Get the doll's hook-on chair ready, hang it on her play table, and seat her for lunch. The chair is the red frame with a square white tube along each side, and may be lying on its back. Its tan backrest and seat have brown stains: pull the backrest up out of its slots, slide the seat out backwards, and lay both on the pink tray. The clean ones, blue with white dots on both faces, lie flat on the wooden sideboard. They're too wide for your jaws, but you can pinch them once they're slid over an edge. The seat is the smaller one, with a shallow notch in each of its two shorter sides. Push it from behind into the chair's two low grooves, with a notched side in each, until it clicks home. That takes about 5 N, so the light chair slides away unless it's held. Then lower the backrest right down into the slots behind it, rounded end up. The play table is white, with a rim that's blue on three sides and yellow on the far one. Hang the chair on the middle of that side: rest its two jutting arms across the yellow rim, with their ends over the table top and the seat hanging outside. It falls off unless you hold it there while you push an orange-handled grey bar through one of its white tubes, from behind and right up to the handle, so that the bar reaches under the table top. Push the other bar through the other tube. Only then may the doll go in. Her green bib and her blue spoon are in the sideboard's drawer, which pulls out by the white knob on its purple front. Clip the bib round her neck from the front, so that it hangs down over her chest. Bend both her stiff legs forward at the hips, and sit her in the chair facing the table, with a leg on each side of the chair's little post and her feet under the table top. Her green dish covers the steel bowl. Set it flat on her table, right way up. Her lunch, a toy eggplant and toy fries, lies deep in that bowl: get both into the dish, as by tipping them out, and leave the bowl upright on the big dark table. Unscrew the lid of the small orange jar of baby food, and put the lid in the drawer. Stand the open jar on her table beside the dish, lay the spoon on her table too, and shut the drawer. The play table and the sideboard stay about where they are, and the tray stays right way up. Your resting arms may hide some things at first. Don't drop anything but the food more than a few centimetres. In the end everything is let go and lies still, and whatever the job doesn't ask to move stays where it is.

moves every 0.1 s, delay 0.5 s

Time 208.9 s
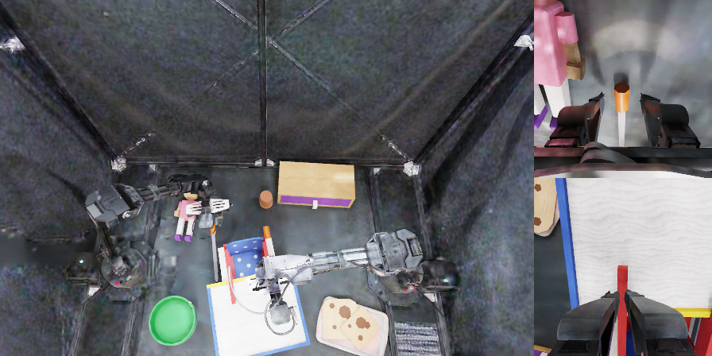C564 R502764287504600495598497518002 L447809347506592462599499514046

R499498499 L497504493
R499498499 L497504493
R499498499 L497503493
R499498499 L497504493
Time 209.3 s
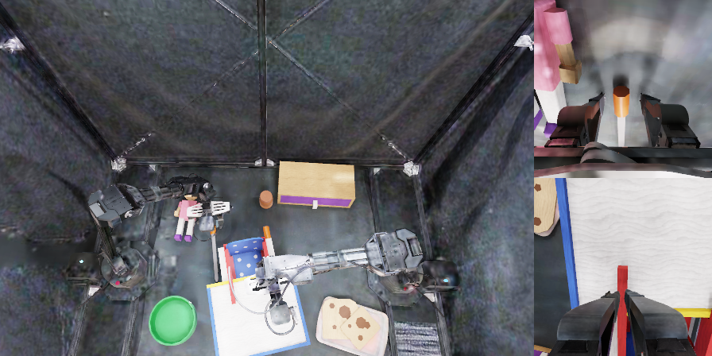C564 R502764287504600495598497518002 L447811346506592462599499514046

R499497500 L497504493
R499497499 L497503493
R499498499 L497503493
L497504493
L497503493
L496503493
L497504493
L497504493
L497503493
L497503493
L497503493
L495504490
L494504487
L494504488
L495504488
L495504488498502501460
L495503489498502501460
L497504491499501501469
L496503490499501501482
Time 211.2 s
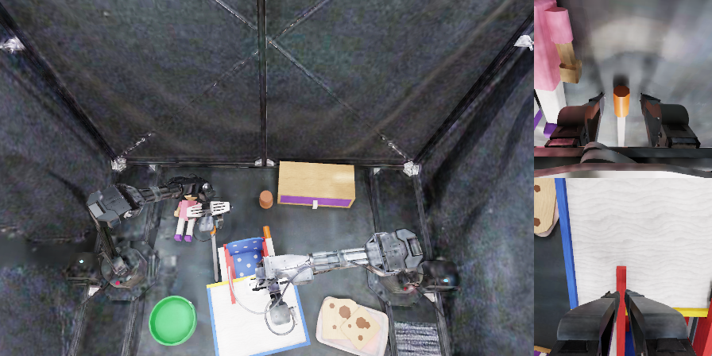C564 R502763286504600495598497518002 L447811346507593463599499514046

L496503490499501501482
L496503491499501501482
L496503491
L496503491
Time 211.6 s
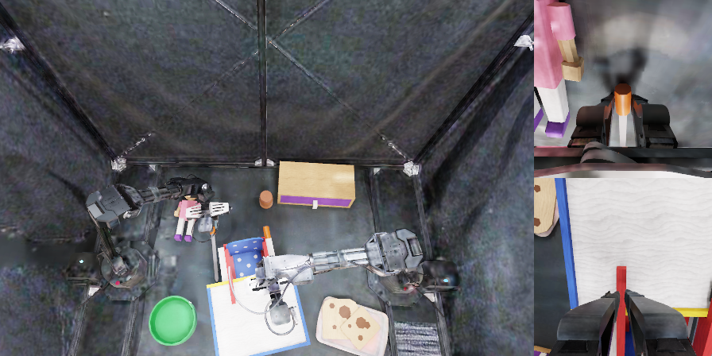C564 R502763286504600495598497518002 L446811345507592462599499514019

L496503491
L496503491
L497503491
L497503491
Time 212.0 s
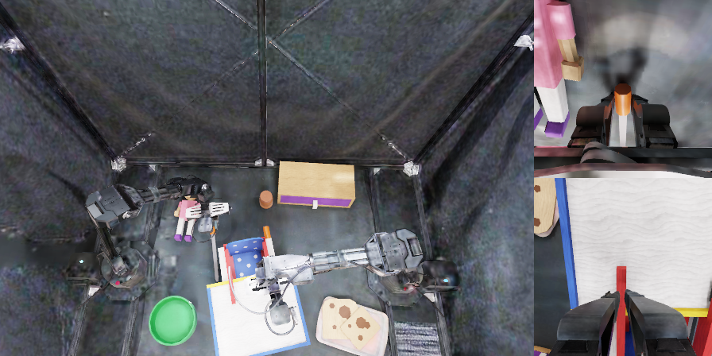C564 R502763286504600495598497518002 L446811345507592462599498514019

L496503491
L497503491
L496503491
L496503491
L497491491
L497479491
L495465500500501499490
L497457510502501496490
L495450527505500492490
L493446540507499489490
L492447545507499488490
L493450544506499489490
L496457538504498491490
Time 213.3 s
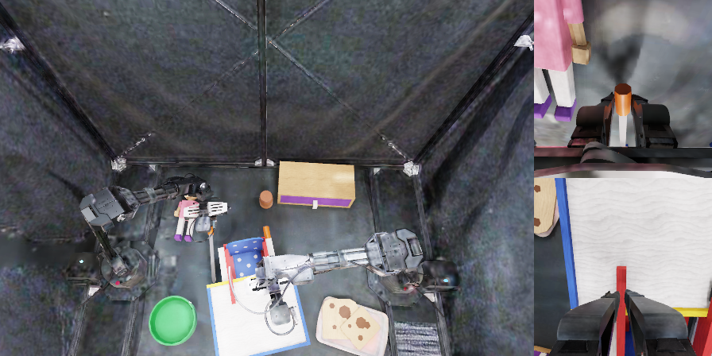C564 R502763286504600495598498518002 L445805344506592461599499512019

L498464534503498493490
L506480529497497500490
L511494527491497507490
L513508517489497510490
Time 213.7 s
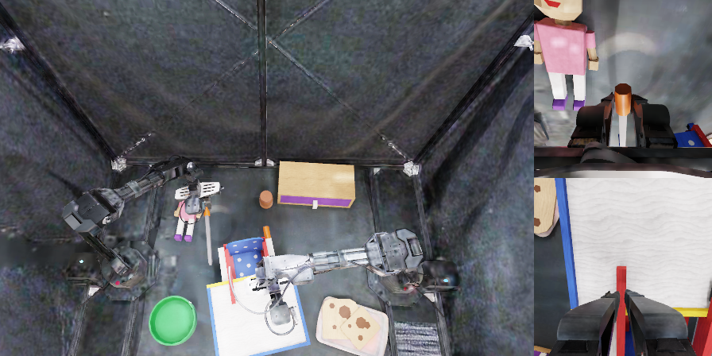C564 R502763286503600495598498518002 L443788357517593467598486513019

L512514509489497511490
L511512500492498509490
L510508495494500507490
L508502492497500503490
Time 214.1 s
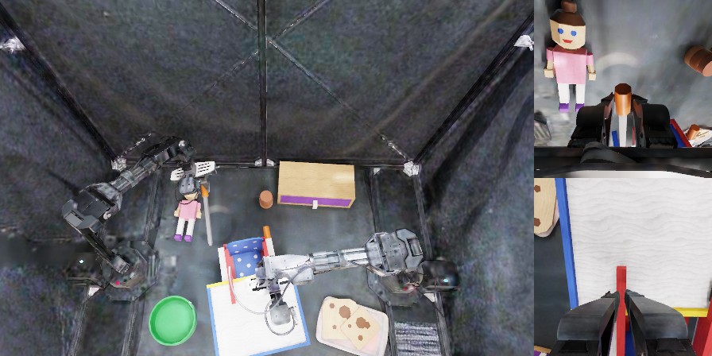C564 R502763286503600495598498518002 L443778369524592469597480514019

L506500490
L504498492
L503498494
L502498495
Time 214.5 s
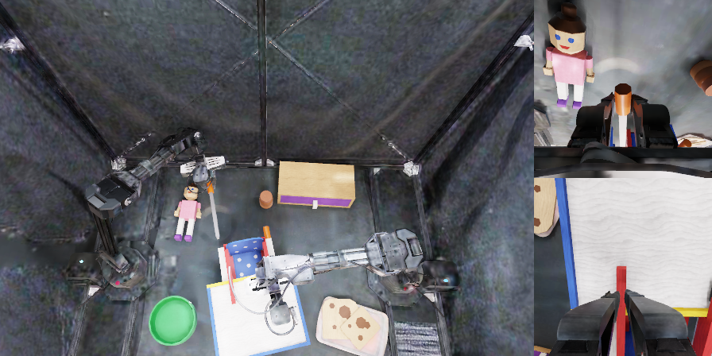C564 R502763286503600495598498518002 L447782373513590457598496521019

L501498495
L501498495
L501498495
L500498496
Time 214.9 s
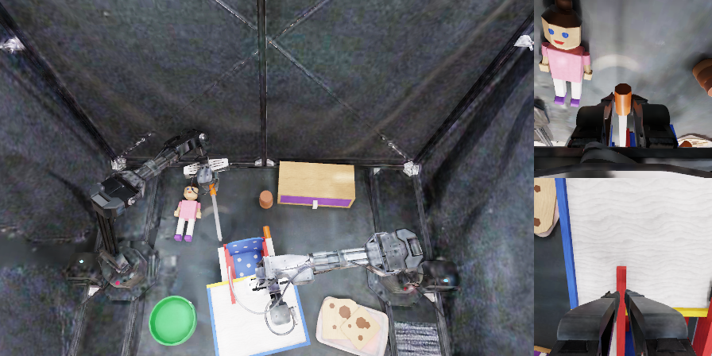C564 R502763286503600495598498518002 L449783372511589456598498520019

L500498497
L500497498
L500497499
L500497499
L500497499
L501497500
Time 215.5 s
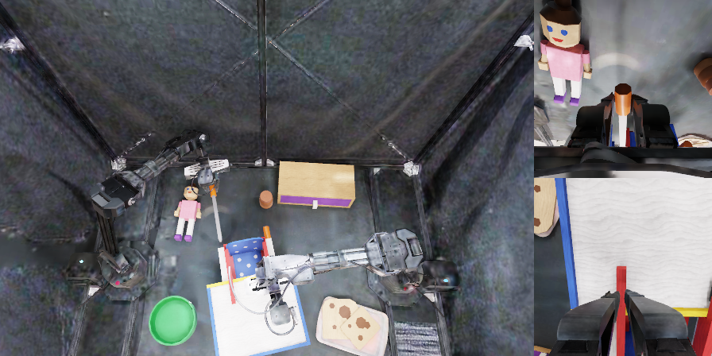C564 R502763286503600495598498518002 L449783371511589455598499521019

L501497499
L501497499
L501497500
R501503500 L501497500
R501508501 L500497500
R501509501 L501497500
R502511501 L501497500
R503513501 L501497500
R502511501 L501497500
R502509501 L501497500
R502508501 L500497500
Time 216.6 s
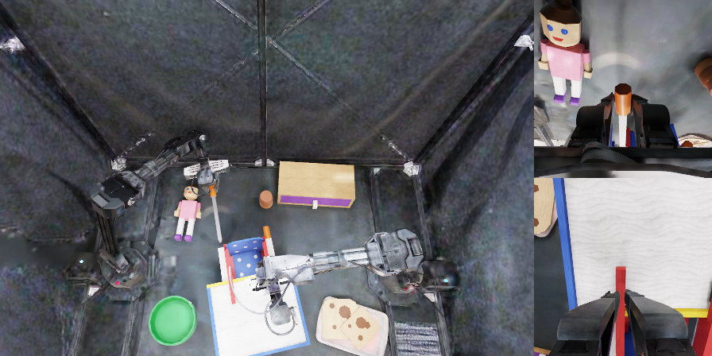C564 R502764286503600495598498518002 L449783371510589455598499521019

R502508501
R502506501
R502506501
R502507501
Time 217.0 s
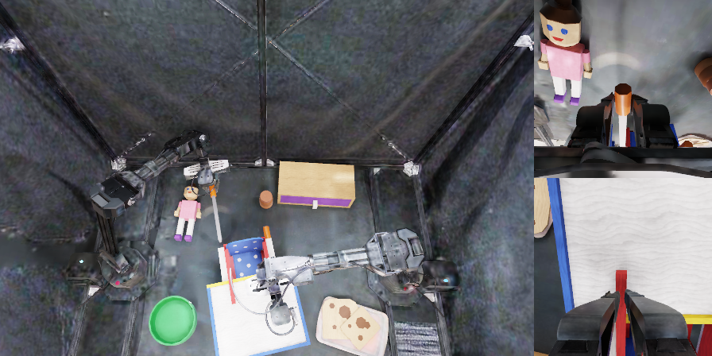C564 R502767286503600495598498518002 L449783371511589455598499521019

R502507501
R502507501
R502508501
R502508501
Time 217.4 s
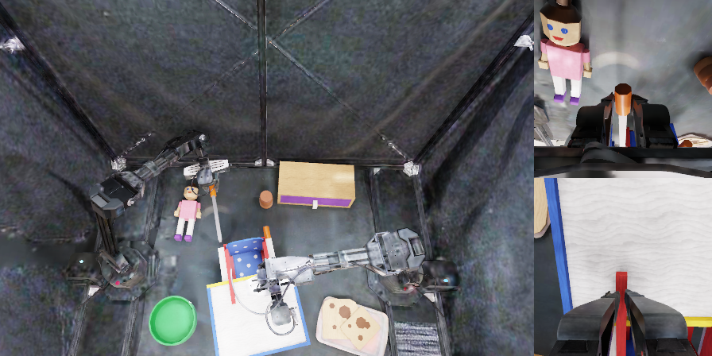C564 R502769286502600495598499518002 L449783371511589455598498521019

R502509501
R502508501
R502508501
R501508501
R502509501
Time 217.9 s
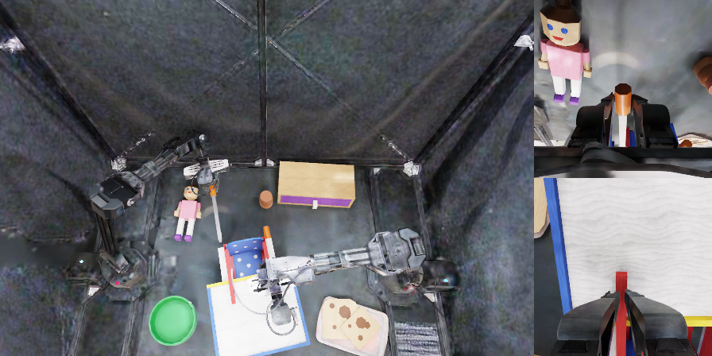C564 R502769286502600494598499518002 L449783371511589456598498521019

R502509501
R502509501
R502510501
R502509501
R502510501
R502510501
R502509501
R502509501
R502510501
R502510501
R502510501
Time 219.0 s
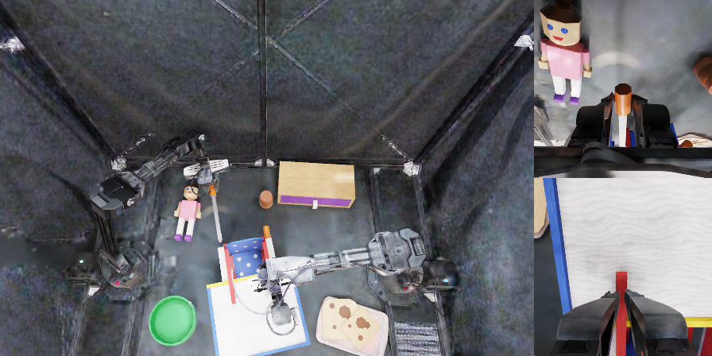C564 R502769286501600494598500518002 L449783371511589456598498521019

R502510501
R502509501
R502509501 L502500497501500500490
R502509501 L502499494502500501490
R502509501 L502499494
R502509502 L503499493502501500490
R502510502 L502499493
R501508501 L502499494502500500490
R502508501 L502499494
R502508501 L502500493
R502508501 L501500494
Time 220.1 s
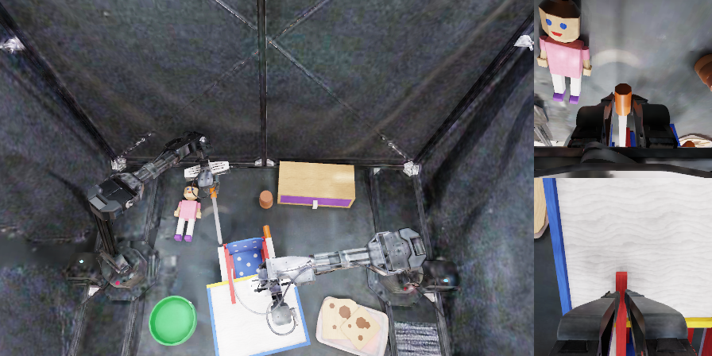C564 R502769286501600494598500518002 L449782369510590457598498520019

R502508501 L501500493
R501507501 L502500493
R501507501 L502500493
R501507501 L503500492
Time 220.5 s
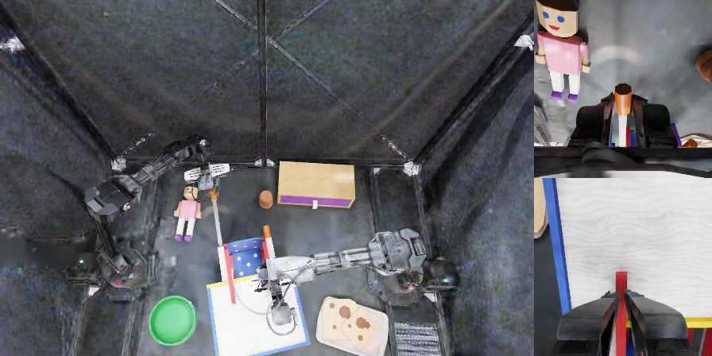C564 R502769286501600494598500518002 L450782366510590458598498520019

R501507501 L503500492
R501506501 L503501492
R501507501 L503500492
R501507501 L503500492
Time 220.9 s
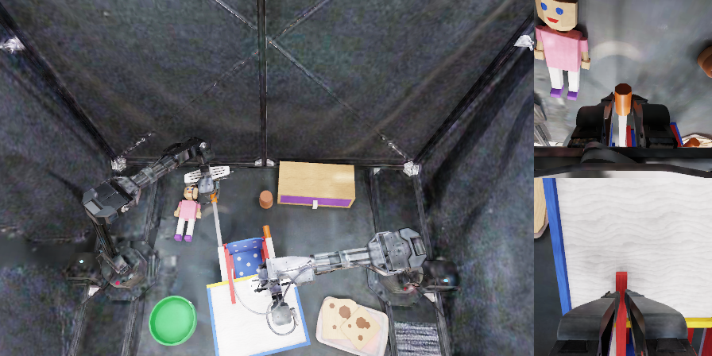C564 R502769286501600494598500518002 L450782364510591459598498520019

R501507501 L502501493
R501507501 L502500492
R501507501 L502501492
R501507501 L502500493
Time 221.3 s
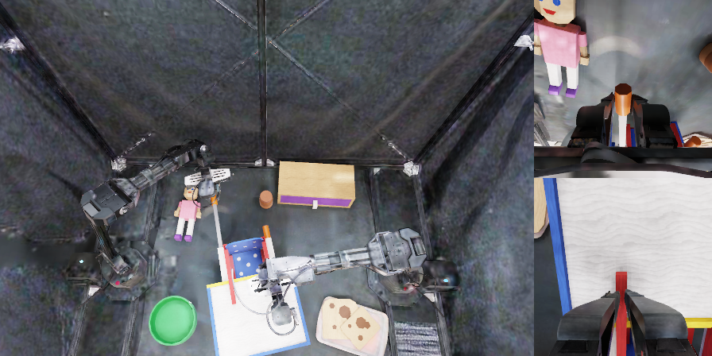C564 R502769286501600494598500518002 L451782362510591459598498520019

R501506501 L503500492
R501506501 L503500492
R501507501 L503501492
R501507501 L503501492
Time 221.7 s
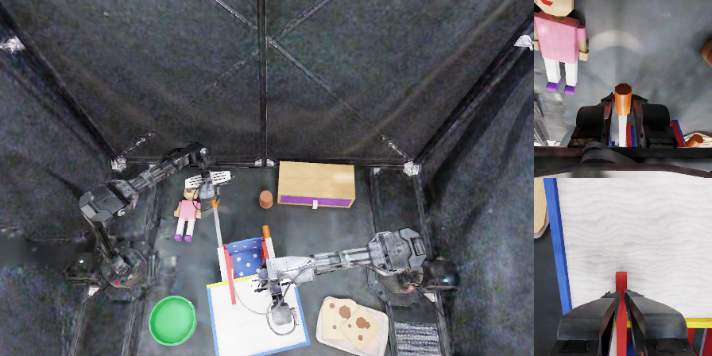C564 R502769286501600494598500518002 L451782359510591459598498520019

R501507501 L503501492
R501507501 L502501493
R501507501 L502501492
R501507501 L502501492
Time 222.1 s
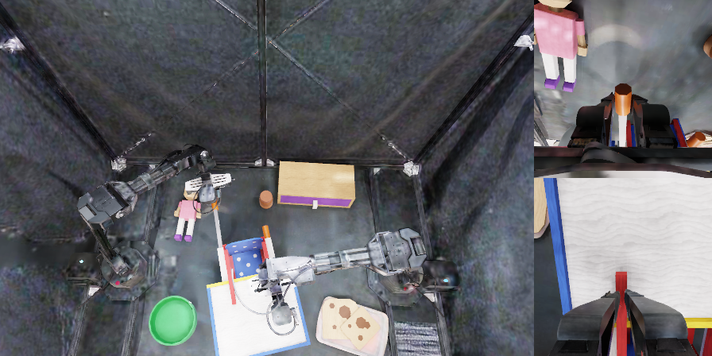C564 R502769286501600494598500518002 L452781357510591459598498520019

R501506501 L503501493
R501507501 L503500493
R501506501 L502501492
R501507501 L502501493
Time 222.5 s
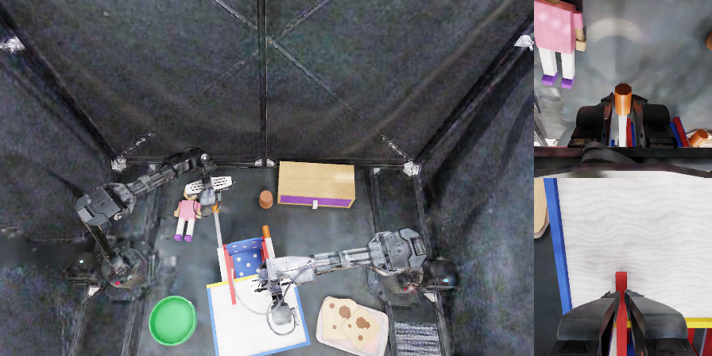C564 R502769286501600494598500518002 L452781354510591459598498520019

R501507501 L503501492
R501507501 L503501491
R501507501 L503501492
R501507501 L503501492
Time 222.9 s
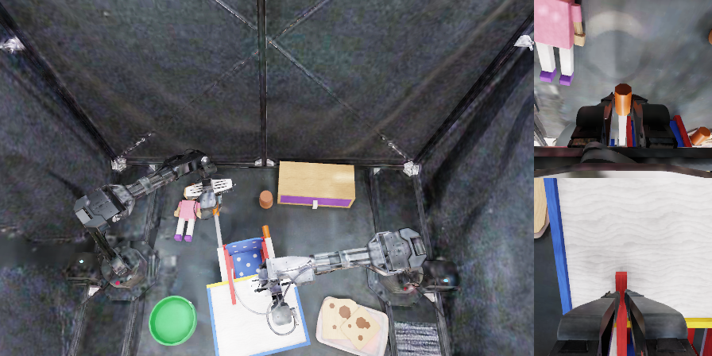C564 R502769286501600494598500518002 L452781352510591459598498520019

R501507501 L503501492
R501506501 L503502492
R501506501 L503501494
R501506501 L502501497
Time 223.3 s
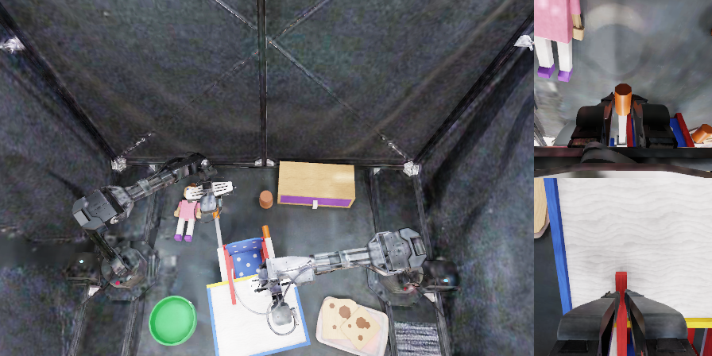C564 R502769286502600494598500518002 L453781349510591459598498520019

R501506501 L502502498
R501505501 L502502498
R501506501 L501501498
R500505501 L502501497
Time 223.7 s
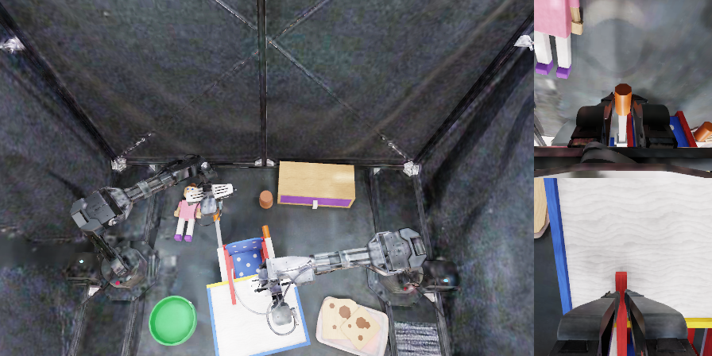C564 R502769286502600494598500518002 L453781348510591459598498520019

R500505501 L501501498
R501505501 L502501498
R501505501 L502501498500500501520
R501505501 L502501498500500501520
R500505501 L501502498500500501516
R501505501
R500505501
R501505501
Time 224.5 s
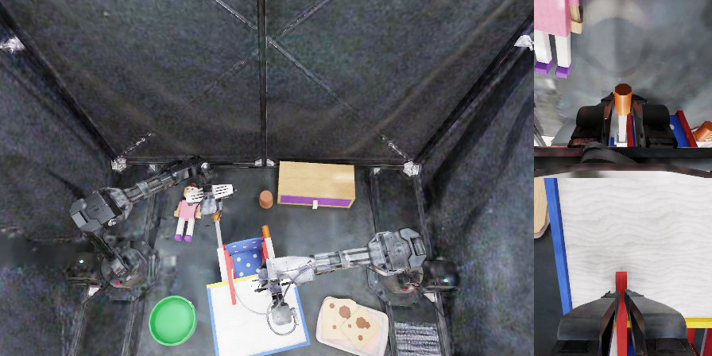C564 R502769286502600494598499518002 L453781347510591459598498520020

R500505501 L501502501
R501505501
R500504501
R501505501 L499505510503500501500
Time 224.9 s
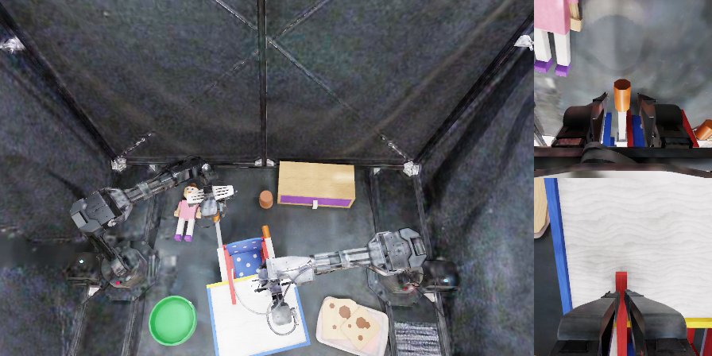C564 R502769286502600494598499518002 L454781346510591459598498519037

R501505501 L496509519507500502500
R500505501 L495512526509501503500
R500505501 L495513529510501504500
R501505500 L496511526508500503492
R501504501 L498509522507500502492
R501505501 L499506515504500501472
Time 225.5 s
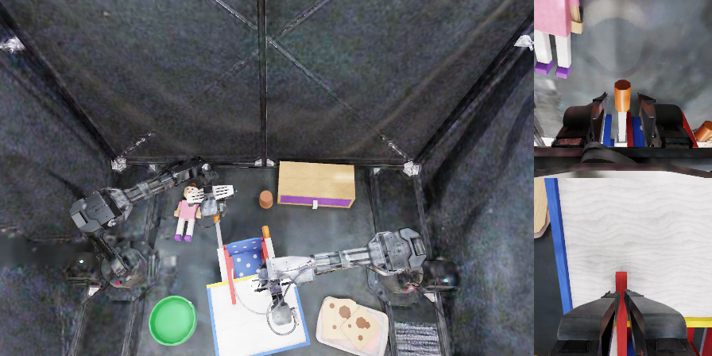C564 R502769286502600494598499518002 L454781347509591461598498520037

R500505501 L501503510502500500476
R501505500 L501501507501500500488
R500504501 L501501506
R500505500 L501501506
